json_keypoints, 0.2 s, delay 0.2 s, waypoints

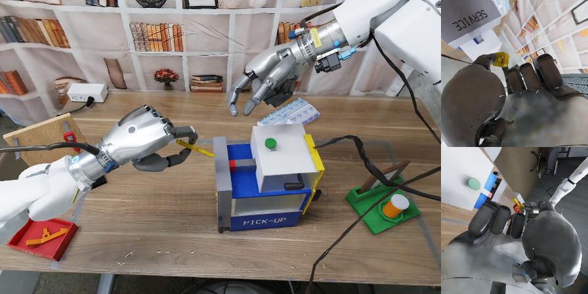R 489 25 419, -78 40 -48, -62 -42 66, 33, tips -56 -136 238, -54 -179 238, -21 -135 138, -1 -137 134, 13 -143 127. L 476 127 332, 45 -60 -67, 58 -38 72, 6, tips -58 157 213, -58 173 213, -33 154 123, -15 157 118, 1 164 112. Camera 107 65 789, 63 0 -78, 0 -100 0
{"right": {"points": [582.6, -23.9, 476.8, 505.7, 35.9, 401.9, 472.6, 13.5, 436.8], "thumb": [-56.5, -135.5, 237.9], "index": [-53.8, -178.6, 238.0], "middle": [-20.8, -135.1, 138.1], "ring": [-0.6, -136.7, 133.6], "little": [13.3, -142.7, 127.2]}, "left": {"points": [422.2, 198.4, 411.7, 483.4, 122.0, 341.0, 468.2, 132.0, 322.0], "thumb": [-57.7, 157.1, 212.7], "index": [-58.0, 173.1, 213.1], "middle": [-32.7, 154.1, 123.5], "ring": [-14.6, 157.1, 117.6], "little": [1.0, 164.0, 112.5]}}

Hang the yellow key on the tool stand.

{"right": {"points": [586.2, -27.3, 475.4, 509.8, 32.6, 399.8, 475.9, 10.4, 435.9]}, "left": {"points": [409.1, 167.2, 450.5, 474.8, 90.3, 385.0, 467.7, 100.3, 369.2], "thumb": [-57.7, 156.9, 212.8], "index": [-57.9, 172.9, 213.0]}}
